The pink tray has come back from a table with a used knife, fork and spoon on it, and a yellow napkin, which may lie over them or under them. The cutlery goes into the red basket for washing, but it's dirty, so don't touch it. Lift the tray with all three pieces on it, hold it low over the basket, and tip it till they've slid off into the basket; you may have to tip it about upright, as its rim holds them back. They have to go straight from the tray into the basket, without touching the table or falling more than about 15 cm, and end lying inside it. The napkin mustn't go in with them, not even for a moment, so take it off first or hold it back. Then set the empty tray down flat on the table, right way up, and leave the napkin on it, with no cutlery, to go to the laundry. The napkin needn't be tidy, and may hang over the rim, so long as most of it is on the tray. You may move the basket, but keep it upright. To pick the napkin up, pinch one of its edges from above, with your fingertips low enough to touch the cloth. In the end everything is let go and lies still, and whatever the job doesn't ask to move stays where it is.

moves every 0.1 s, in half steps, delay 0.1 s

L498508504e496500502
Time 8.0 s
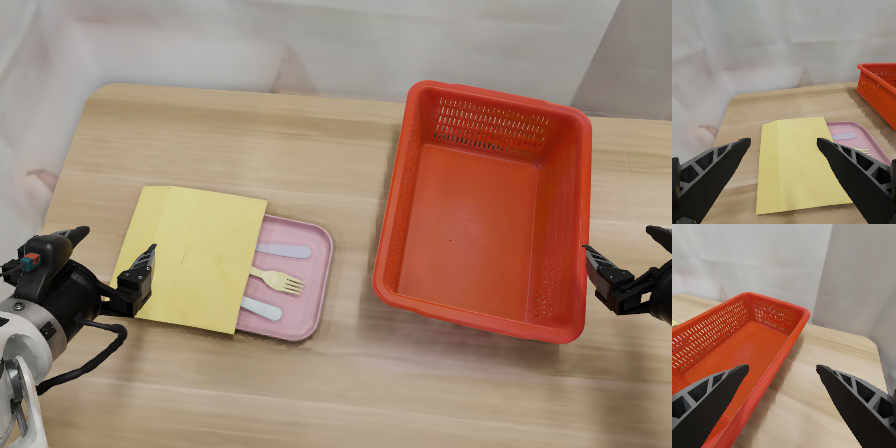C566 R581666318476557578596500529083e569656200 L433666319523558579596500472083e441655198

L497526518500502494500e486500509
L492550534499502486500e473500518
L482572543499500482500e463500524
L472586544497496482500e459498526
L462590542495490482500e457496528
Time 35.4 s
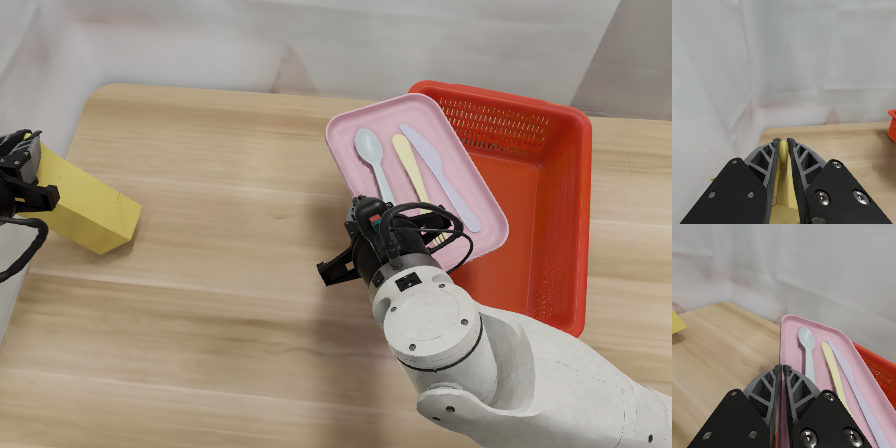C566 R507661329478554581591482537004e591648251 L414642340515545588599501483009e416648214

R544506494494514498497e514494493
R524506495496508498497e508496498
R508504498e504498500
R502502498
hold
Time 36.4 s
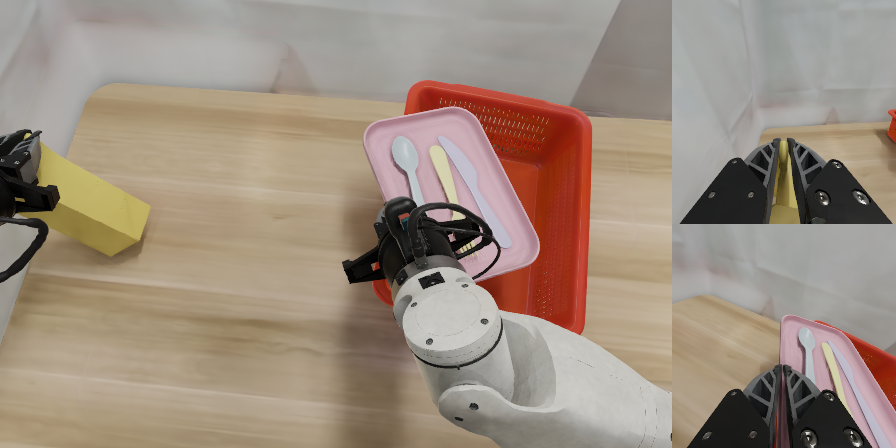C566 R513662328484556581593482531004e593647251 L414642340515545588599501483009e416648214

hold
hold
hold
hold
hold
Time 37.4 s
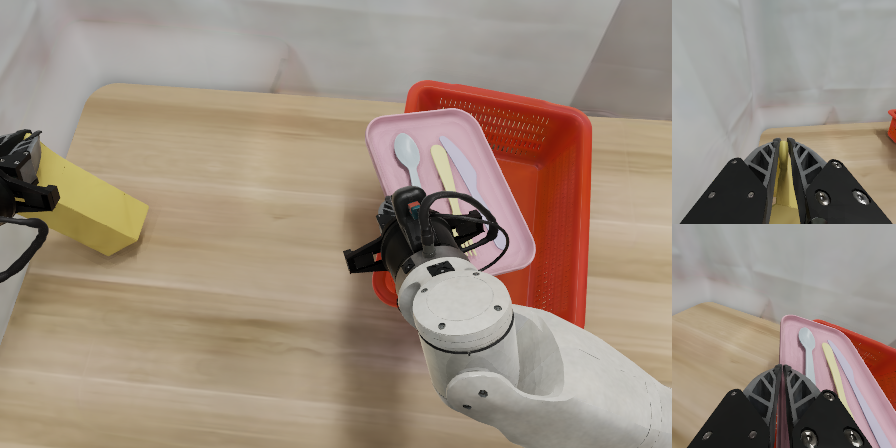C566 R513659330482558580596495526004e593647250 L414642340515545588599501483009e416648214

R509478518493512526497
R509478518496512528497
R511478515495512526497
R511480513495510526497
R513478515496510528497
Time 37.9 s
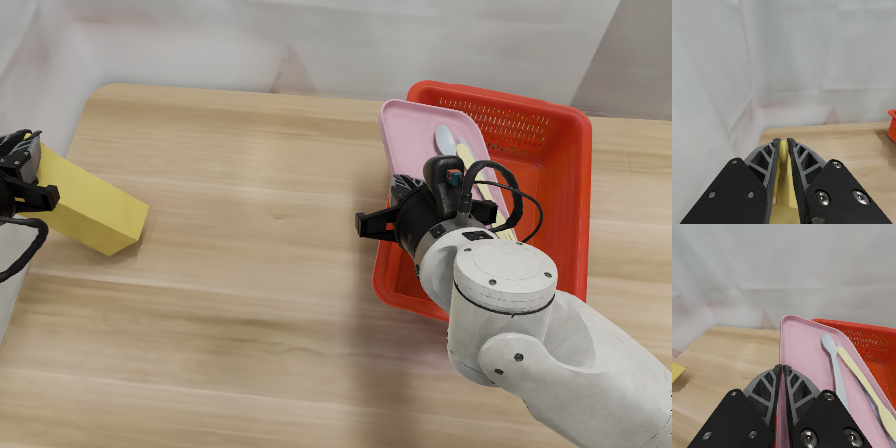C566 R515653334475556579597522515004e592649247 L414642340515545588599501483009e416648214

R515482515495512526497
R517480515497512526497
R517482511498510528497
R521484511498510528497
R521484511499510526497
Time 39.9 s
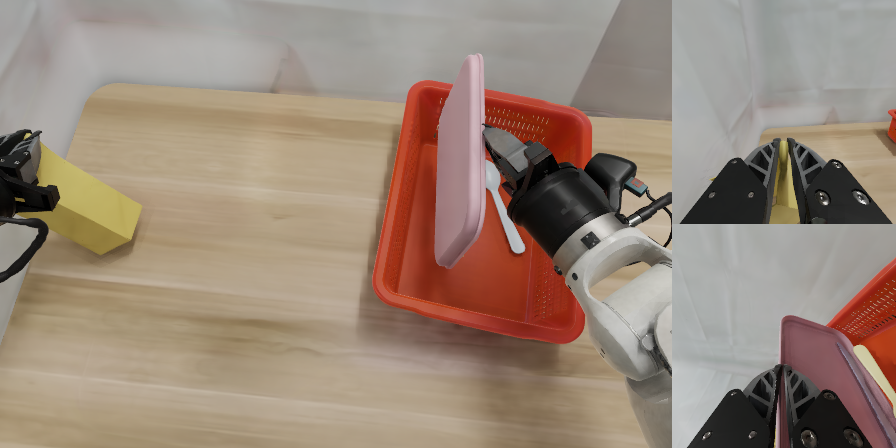C566 R537639340453513587524597499004e593651215 L414642340515545588599501483009e416648214

R512470501499502516497
R502448500502502508497
R502440502
R500460500
R502482502
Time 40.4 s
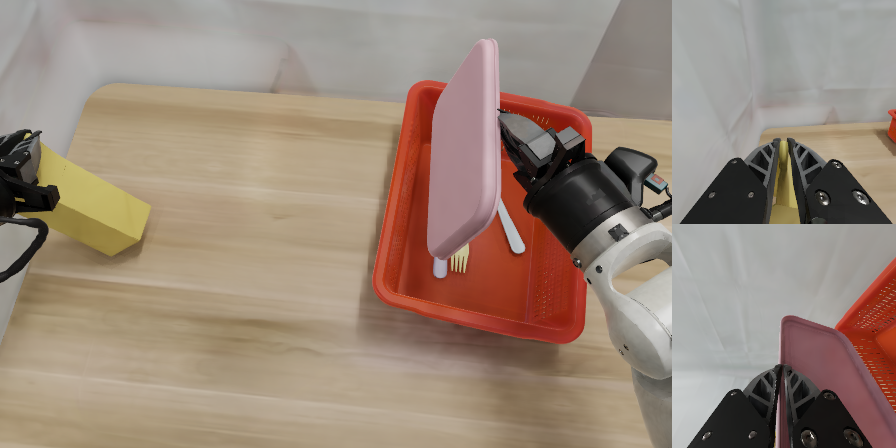C566 R538629340453510588517598498004e591652214 L414642340515545588599501483009e416648214

hold
hold
hold
hold
hold
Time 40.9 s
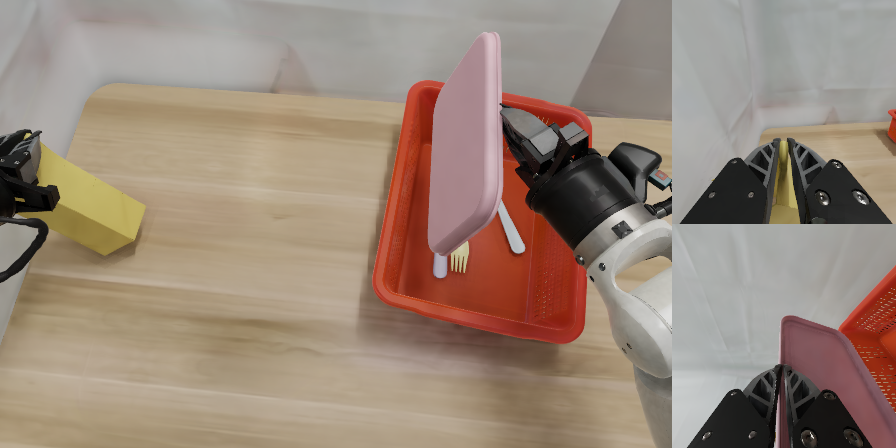C566 R538629340453510588517598498004e591652215 L414642340515545588599501483009e416648214

hold
hold
hold
hold
hold
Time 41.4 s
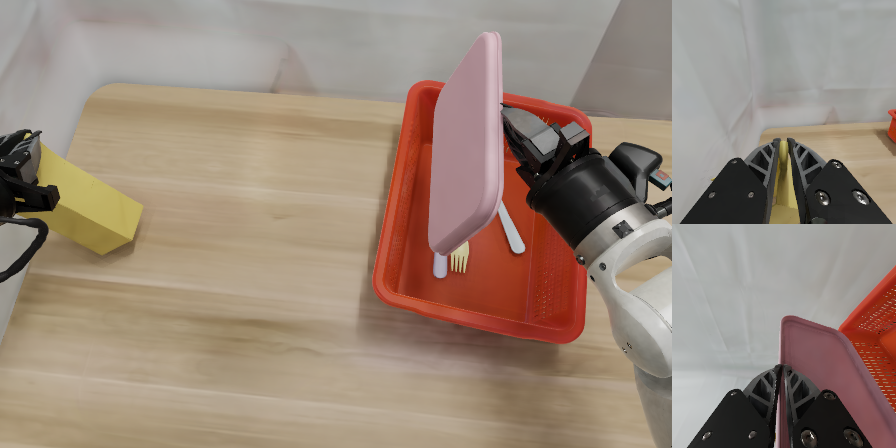C566 R538629341453510588517598498004e591652215 L414642340515545588599501483009e416648214

hold
hold
hold
hold
hold
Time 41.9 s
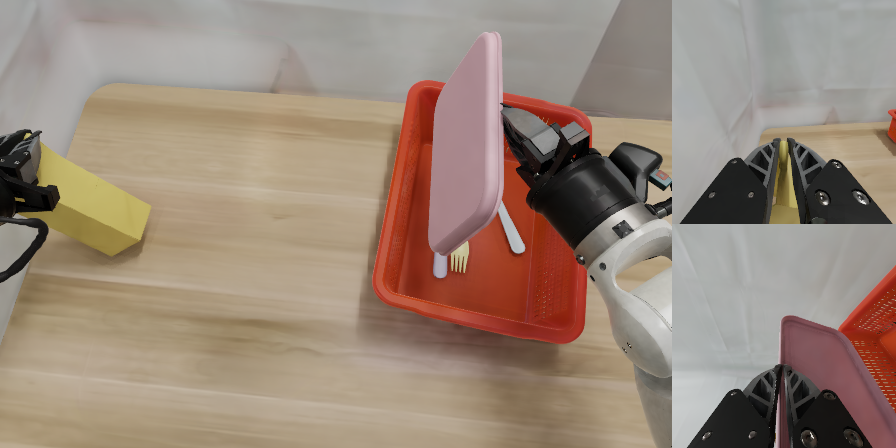C566 R538629341454510588517598498004e591652215 L414642340515545588599501483009e416648214

hold
hold
hold
hold
hold
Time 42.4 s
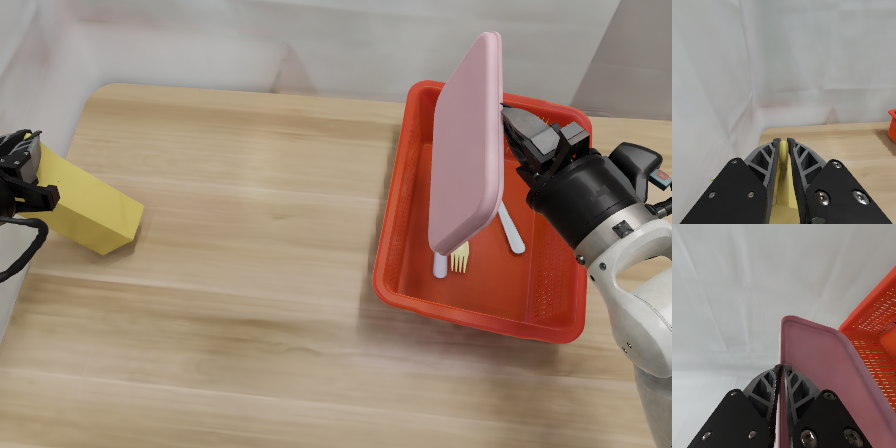C566 R538629341453510588517598498004e591652215 L414642340515545588599501483009e416648214

hold
hold
hold
hold
hold
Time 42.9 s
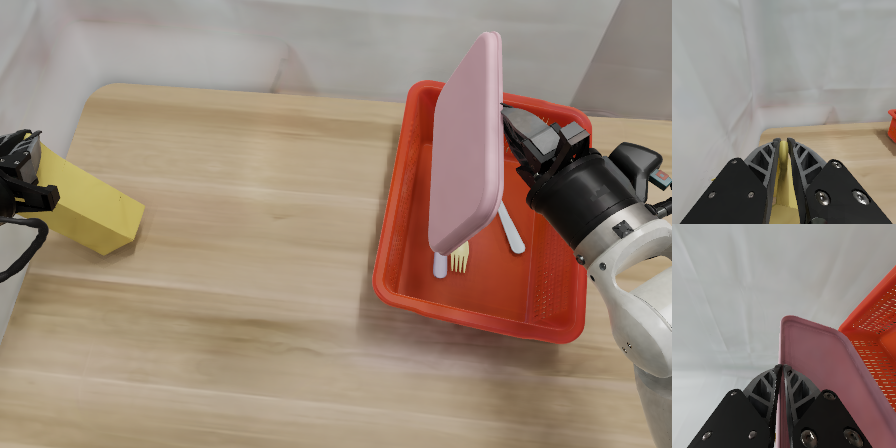C566 R538629341453510588517598498004e591652215 L414642340515545588599501483009e416648214

hold
hold
hold
hold
hold
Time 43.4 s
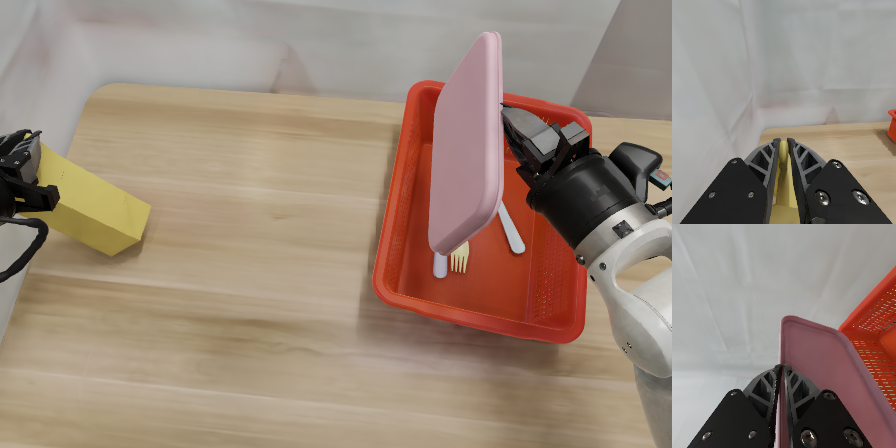C566 R538629341453510588517598498004e591652215 L414642340515545588599501483009e416648214

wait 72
R496500500502498500497e500500502
R482496501506494496497e500502508
R460492502511490487497e499504520
R438484501517484483497e498506530
R420482498523478479497e496506538
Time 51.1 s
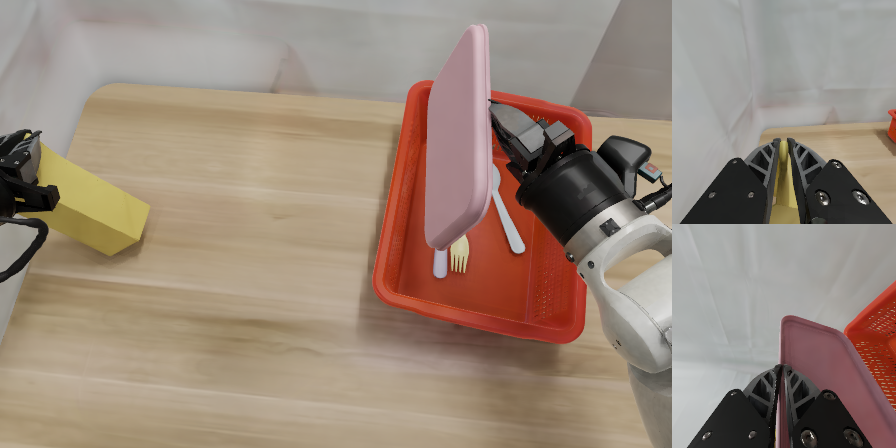C566 R529627341447505585526596510004e591653220 L414642340515545588599501483009e416648214

R405482493529476474497e497506546
R389486486530470470497e497504552
R376494475532466466497e495502558
R372500465536464462497e495500562
R369512453536460458497e496496564
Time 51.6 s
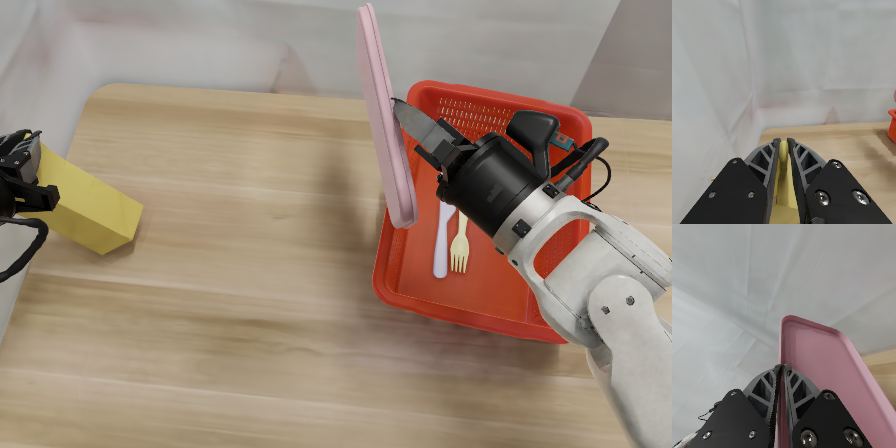C566 R503625336428501570544579544004e590653232 L414642340515545588599501483009e416648214

R373526447536460456497e496492566
R383540442536460454497e496490564
R394554438533460452497e495486562
R413562441531462452497e495484560
R431570444529464452497e497482556
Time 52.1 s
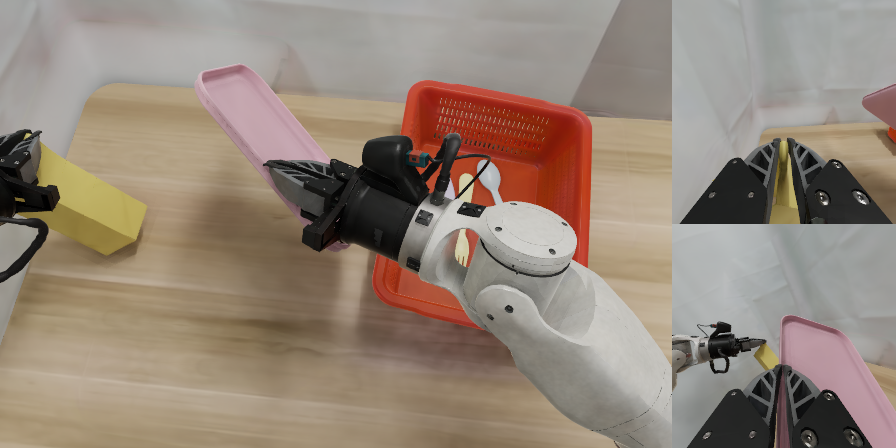C566 R475637321412519543547538580004e589651247 L414642340515545588599501483009e416648214

R447572453528470454497e497480550
R464570460524474459497e496480544
R476564469520478465497e498482536
R487554481516484471497e500484530
R495542486513488477497e499488522
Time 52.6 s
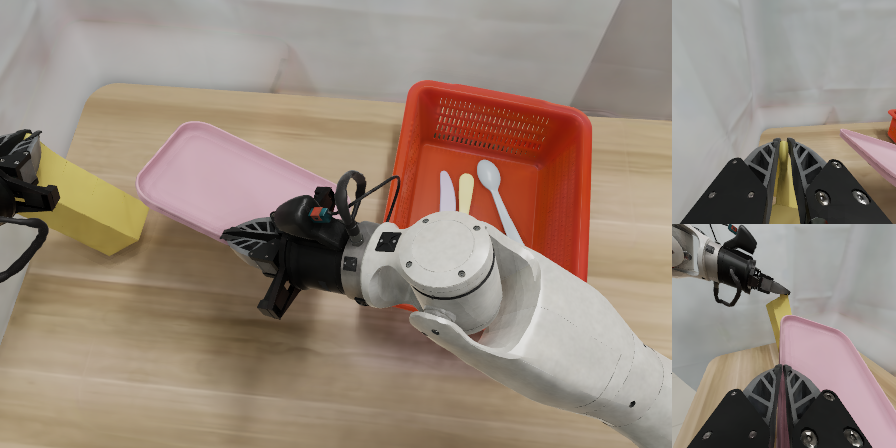C566 R466654312414542530535505593004e588647257 L414642340515545588599501483009e416648214

R500524492507492486497e499492512
R500510498504498494497e500498506
hold
hold
hold
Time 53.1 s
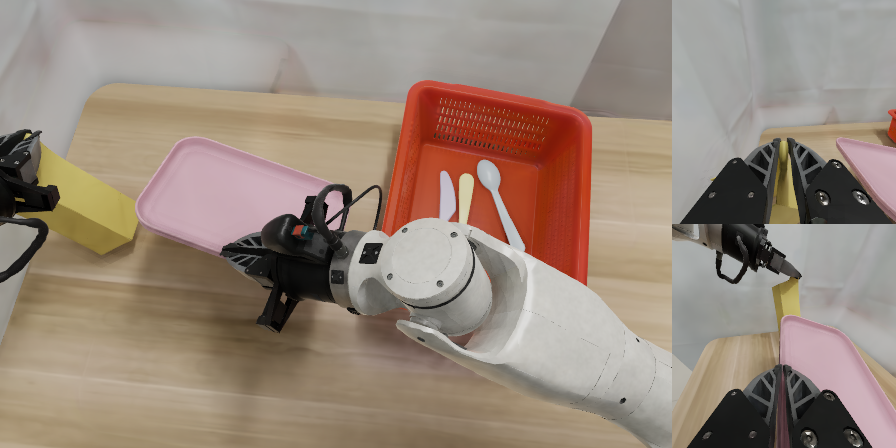C566 R466657311416546529532500595004e588645260 L414642340515545588599501483009e416648214

hold
hold
hold
R498518504502502498497e496502498
R491566515511506489497e488508497
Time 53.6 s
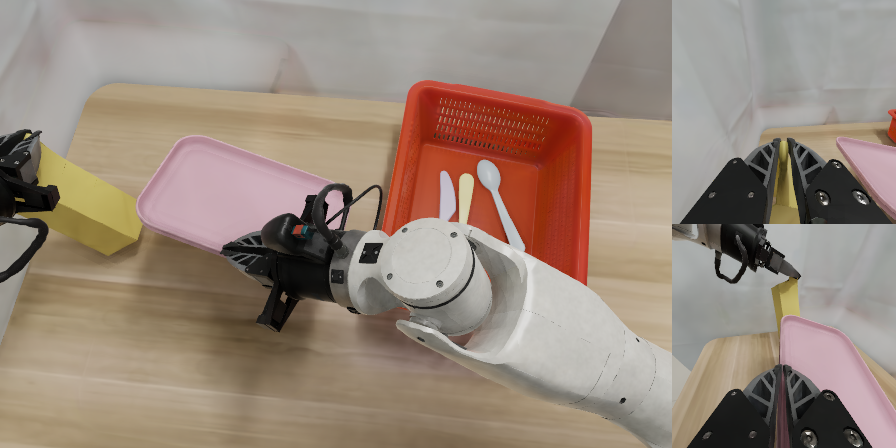C566 R466658312417546530533498594004e587646259 L414642340515545588599501483009e416648214

R483622515521508477497e476516495
R480656497526504471497e469520492
R477652479533498472497e469520490
R480626465529494476497e473516491
R486580467519492485497e482510495
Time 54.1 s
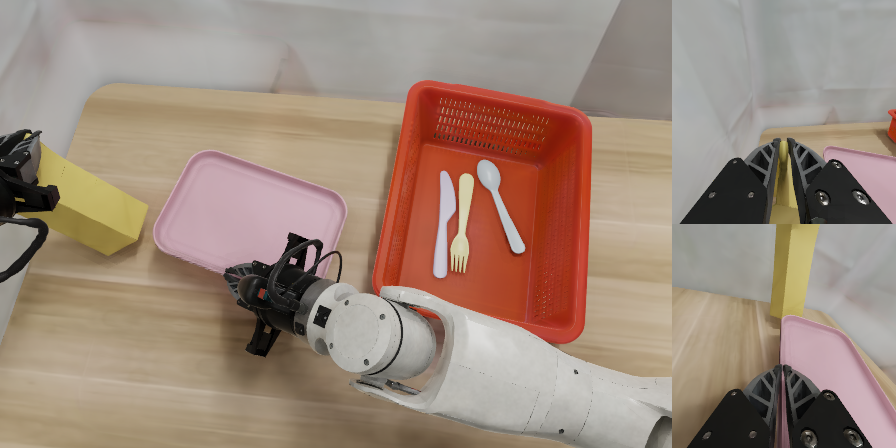C566 R462690312428552546532465588004e582649258 L414642340515545588599501483009e416648214

R493534484508496494497e492504496
R498510496
hold
hold
hold
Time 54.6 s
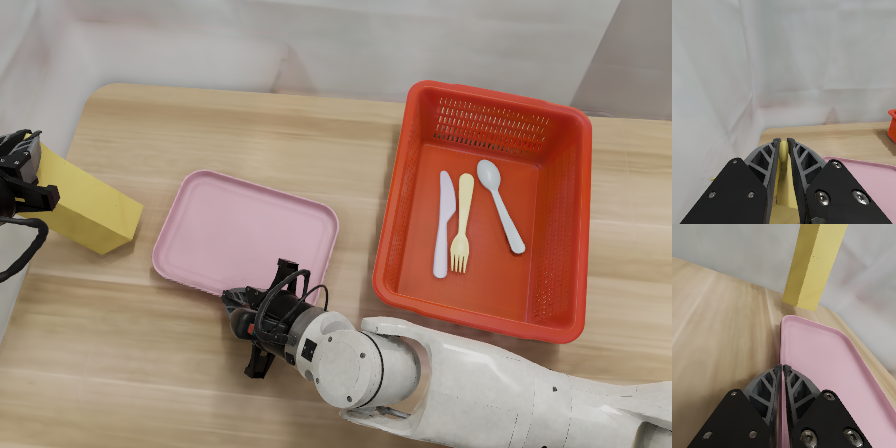C566 R461693310429552547529461588004e580650258 L414642340515545588599501483009e416648214

R502514500
R502524500
R502528498498500498497
R500526496
R498514498498500500519
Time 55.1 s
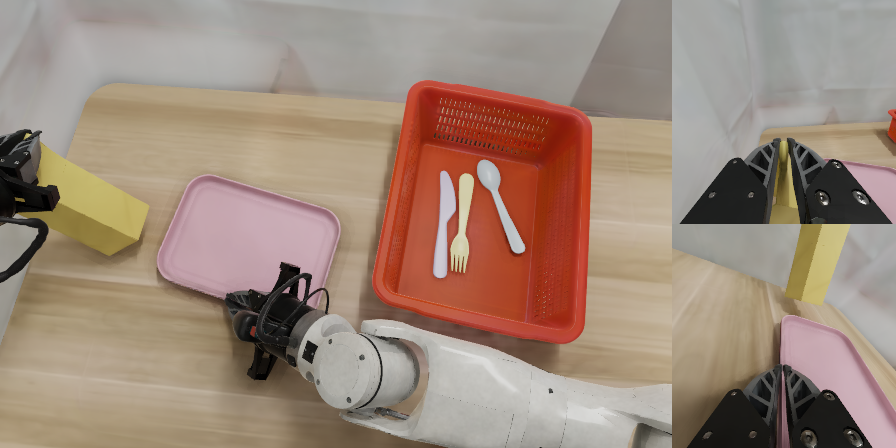C566 R461698310429553547529462588004e580651257 L414642340515545588599501483009e416648214

R500506498500500500519
R500500498500500500514
hold
hold
hold
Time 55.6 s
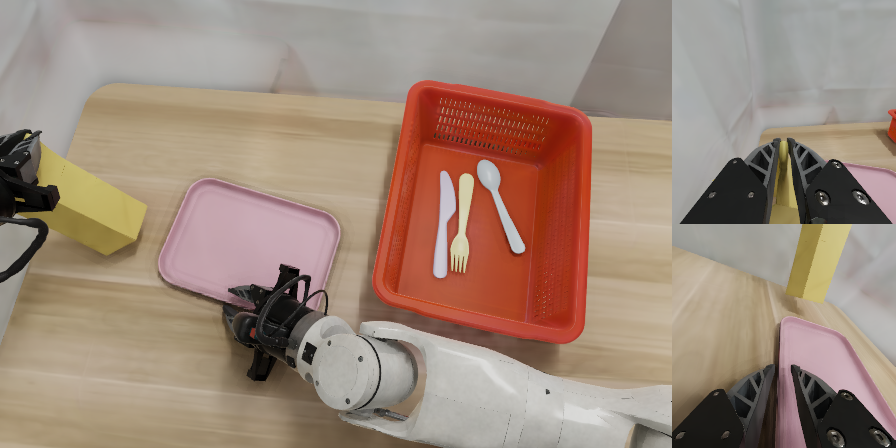C566 R461699310429553547529461588022e580651257 L414642340515545588599501483009e416648214

hold
R498478492
R495454484
R506426492500506504500
R522416505500512506500
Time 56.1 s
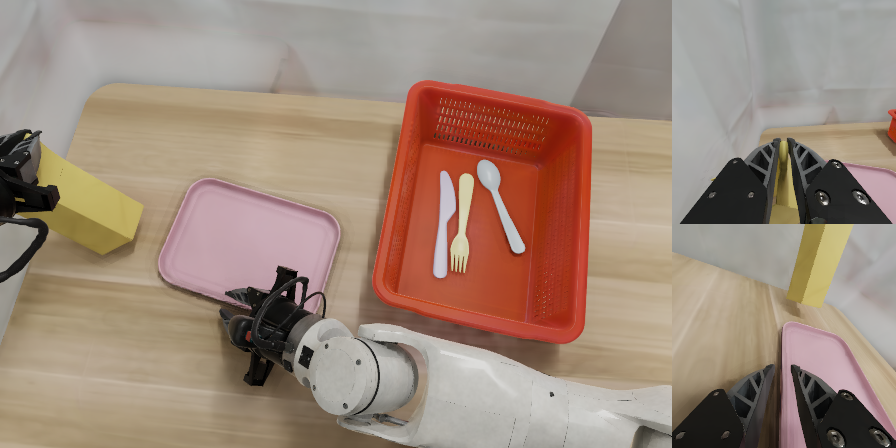C566 R461691308431554548530462587022e581650256 L414642340515545588599501483009e416648214

R539410518502516508500
R549408523503520510500
R560412529501524510500
R564418529501524510500
R564438529502520508500
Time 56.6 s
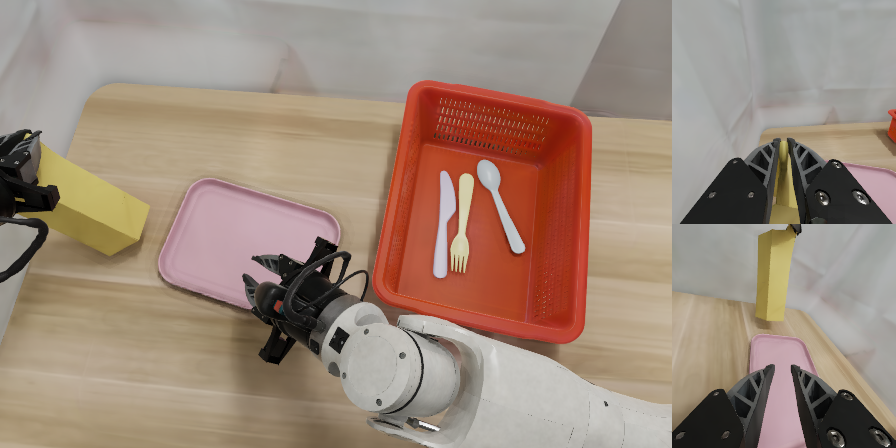C566 R476668315438548561550465579022e589649251 L414642340515545588599501483009e416648214

R561456525500518508500
R561466525500518506500
R561470525500516506500e535482486
R563474525500516506500e539478486
R566474526502516506500
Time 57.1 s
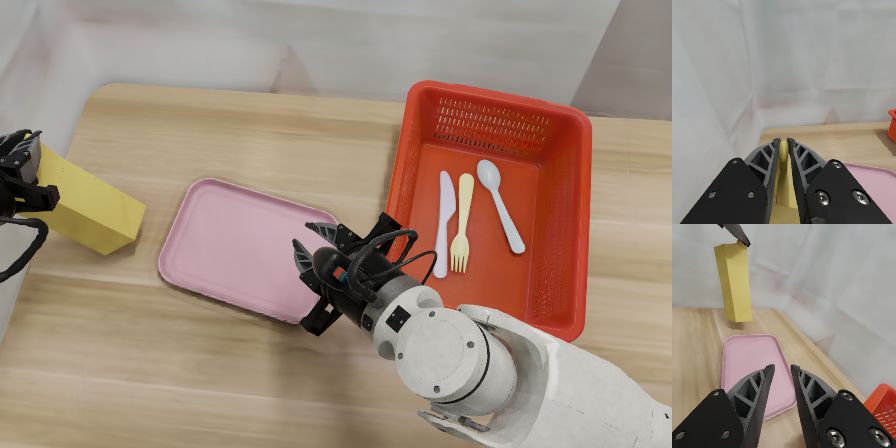C566 R493661321445545570564468570022e597646245 L414642340515545588599501483009e416648214

R563474525502516506500
R566476526502518506500
R563476525502518508500
R563478523500516506500
R557480521500514504500e530474490
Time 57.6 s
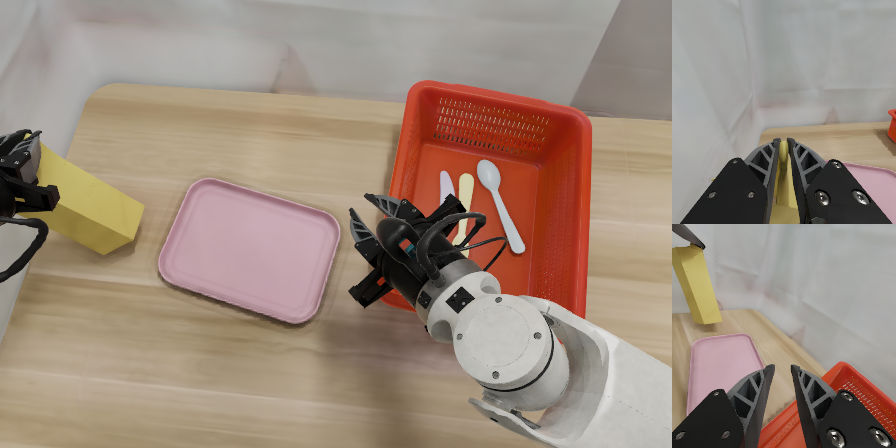C566 R507656327453543577574471561022e604642240 L414642340515545588599501483009e416648214

R547480519502512504500e528474496
R537484516502510504500
R523486511502506504500
R518490507500504502500
R518492507500504502500
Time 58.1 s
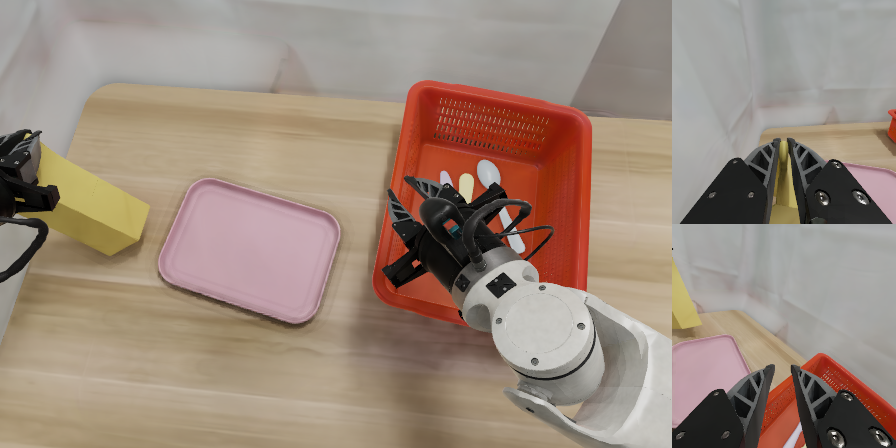C566 R516653330458541581579473555022e608638238 L414642340515545588599501483009e416648214

R519492509502506502500
R514494507
R510494503e510486505
R510494503500502502500e512486505
R510492505
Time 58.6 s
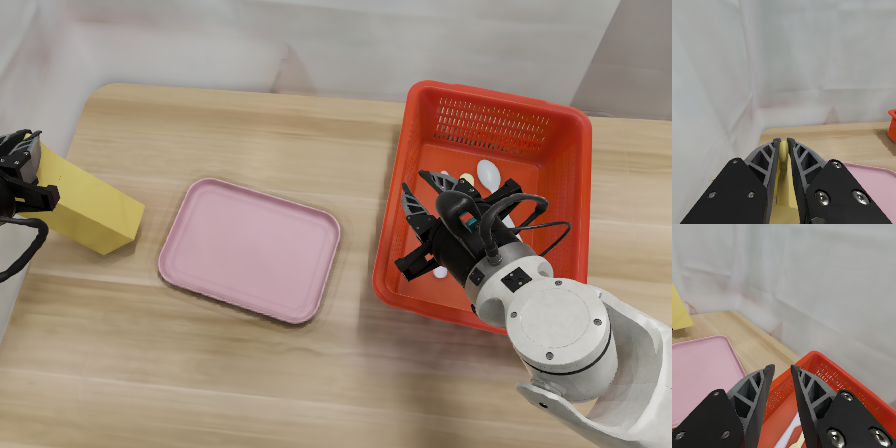C566 R520652331460541582581474552022e610637237 L414642340515545588599501483009e416648214

R508492506500502500500
R508492506502504500500
R504494504
hold
hold
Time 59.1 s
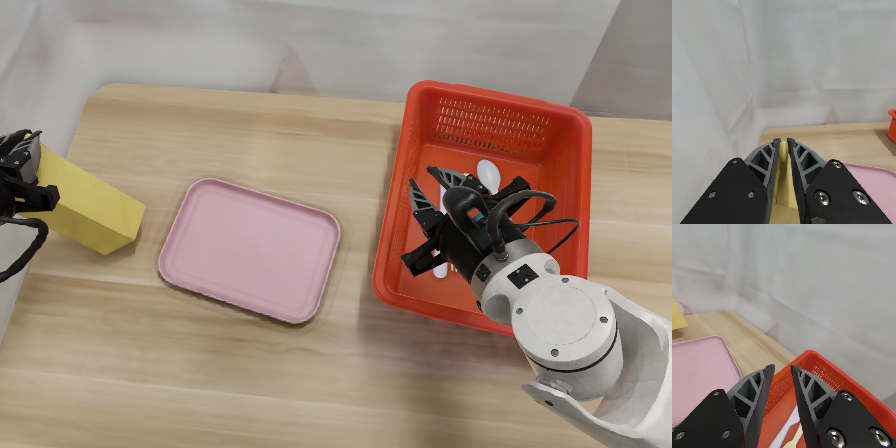C566 R521651332462540583582474551022e611636237 L414642340515545588599501483009e416648214

hold
hold
hold
hold
hold
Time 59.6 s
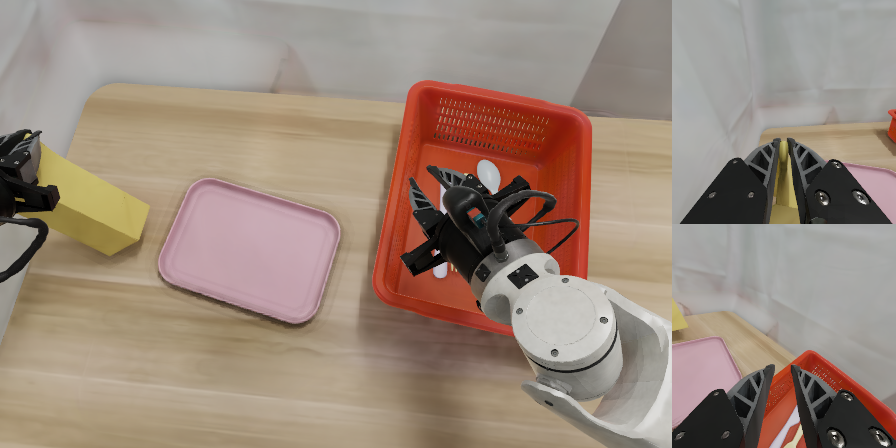C566 R521651332462540583582474550022e611636237 L414642340515545588599501483009e416648214

hold
hold
hold
hold
hold
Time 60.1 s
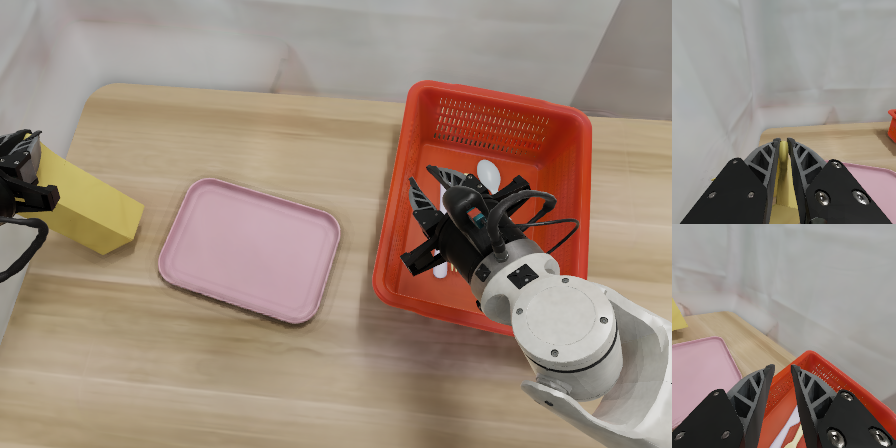C566 R521651332462540583582474550022e611636237 L414642340515545588599501483009e416648214

hold
hold
hold
hold
hold
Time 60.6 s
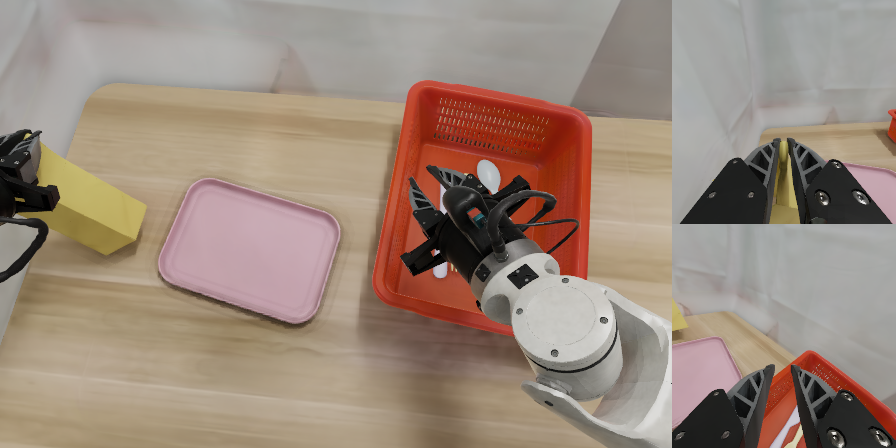C566 R521651332462540583582474550022e611636237 L414642340515545588599501483009e416648214

hold
hold
hold
hold
hold
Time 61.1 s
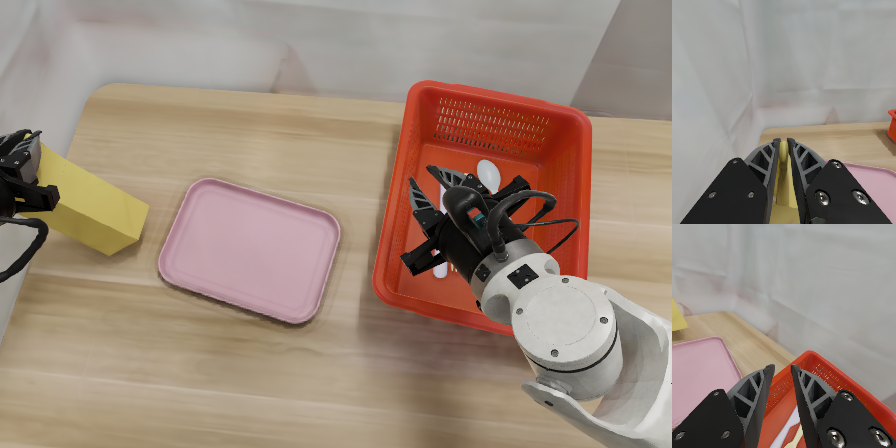C566 R521651332462540583582474550022e611636237 L414642340515545588599501483009e416648214

hold
hold
hold
hold
hold
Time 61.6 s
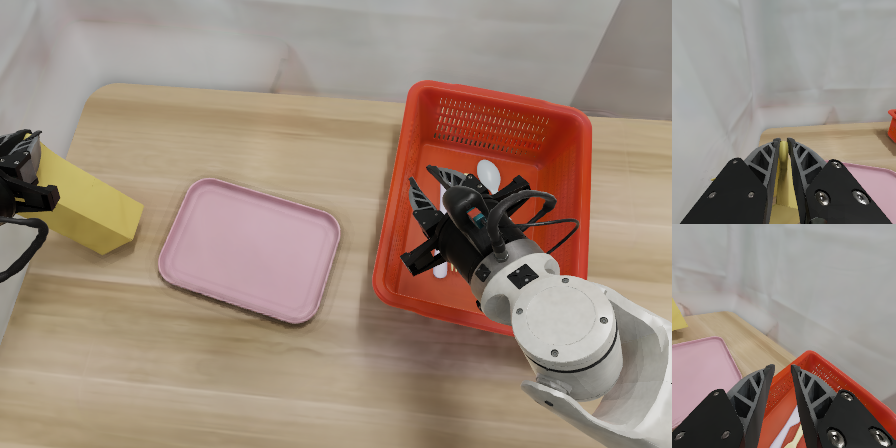C566 R521651332462540583582474550022e611636237 L414642340515545588599501483009e416648214

hold
hold
hold
hold
hold
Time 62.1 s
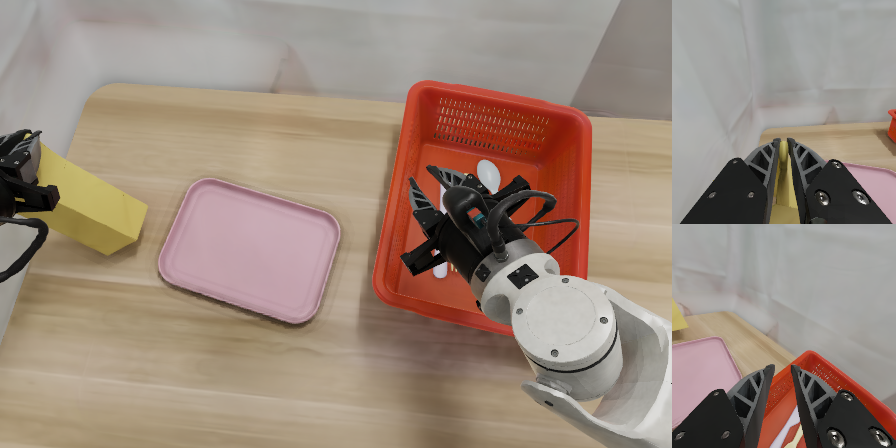C566 R521651332462540583582474550022e611636237 L414642340515545588599501483009e416648214

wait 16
L504504502e498498502
L519512509500504500492e496498504
L543522520500508500492e496500508
L562534527500508500492e497500510
L582542530500510500492e497500512
L596550527498510500492e497500514
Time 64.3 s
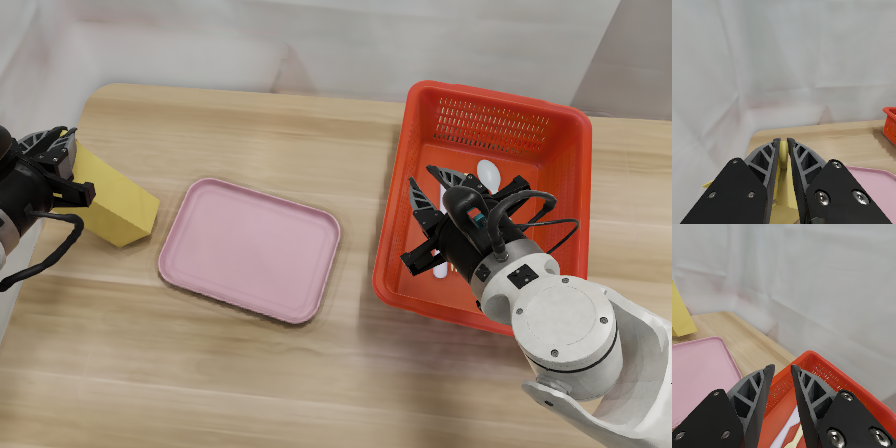C566 R521651332462540583582474550022e611636237 L428649346520545587597501477009e415648216

L609558522498512498492e497500514
L621564513498512498492e497500514
L624574499496510496492e497500512
L627576487494510494492e497500512
L621578475492508494492e497500514
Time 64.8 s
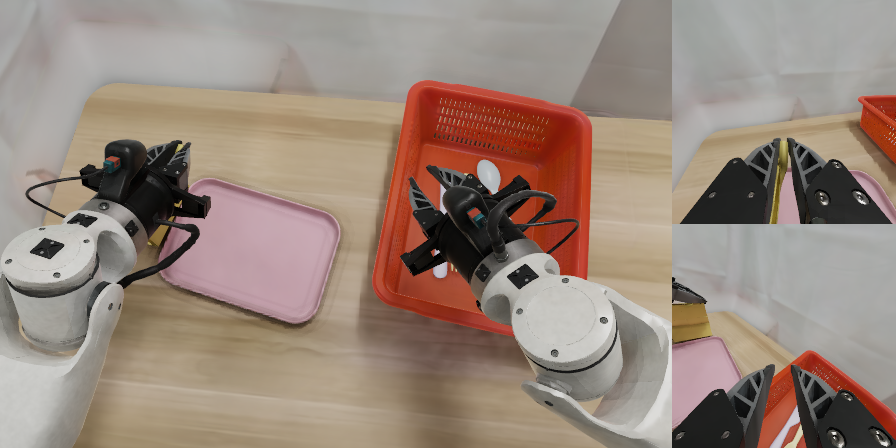C566 R521651332462540583582474550022e611636237 L456665347528546584595498469009e414648219

L614580462492504494492e497498512
L603580450490504497492e497498510
L591578441488504497492e497498510
L577570440488502497492e497498510
L561564441486500499492e496498508
